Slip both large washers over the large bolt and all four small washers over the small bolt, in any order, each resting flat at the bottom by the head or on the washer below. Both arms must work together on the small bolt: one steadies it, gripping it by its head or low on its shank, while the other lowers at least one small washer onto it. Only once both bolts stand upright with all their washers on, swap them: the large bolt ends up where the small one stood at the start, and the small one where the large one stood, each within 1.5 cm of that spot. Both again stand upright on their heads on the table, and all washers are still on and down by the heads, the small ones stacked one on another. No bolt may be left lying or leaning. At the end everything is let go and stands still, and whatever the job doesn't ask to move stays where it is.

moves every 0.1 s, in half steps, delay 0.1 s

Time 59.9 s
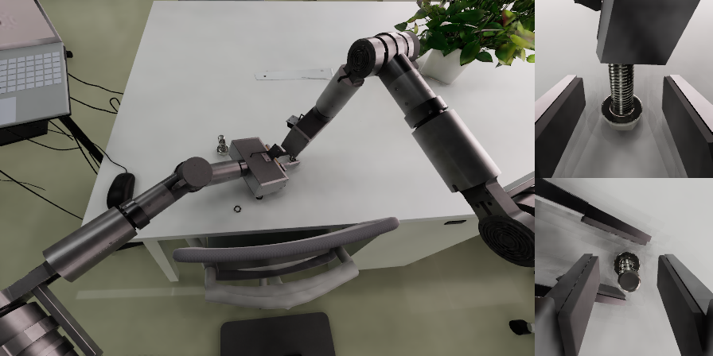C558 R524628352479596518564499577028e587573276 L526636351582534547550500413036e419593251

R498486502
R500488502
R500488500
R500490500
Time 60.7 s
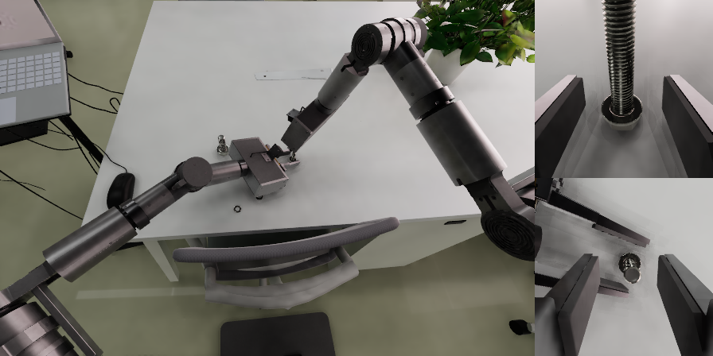C558 R524623352479596518564500577028e587572277 L526636351582534547550500413036e419593251

R502492502
R500492500
R500496500
R500496500
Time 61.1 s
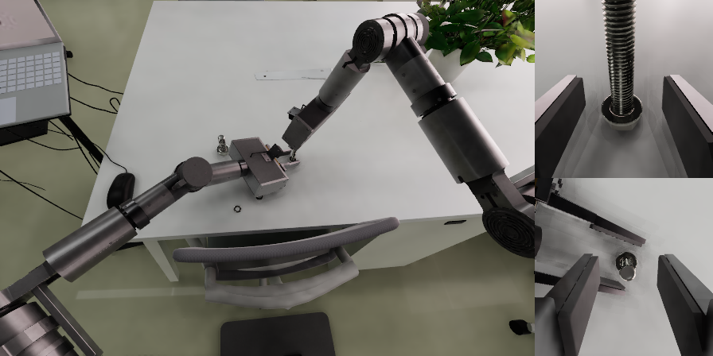C558 R524622352479596518564499577028e588571278 L526636351582534547550500413036e419593251

R500494500
R500494500
R500494500
R500494500
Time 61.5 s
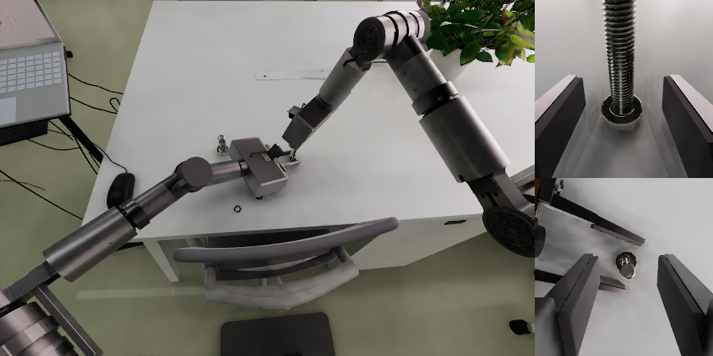C558 R524621352479596518564499577028e588571278 L526636351582534547550500413036e419593251

R500494502
R500494502
R500494500
R498496500
